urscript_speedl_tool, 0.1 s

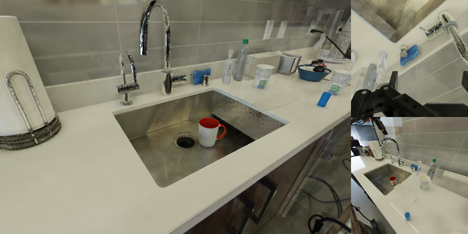R 78 -76 672, 7 93 37, -98 0 19, 84. Camera 336, 1 52 86, 100 -2 0

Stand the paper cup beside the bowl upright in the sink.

speedl(in_tool([-0.063, -0.233, 0.114, 0.11, -0.07, 0.23]), a=5)
rq_move(0)
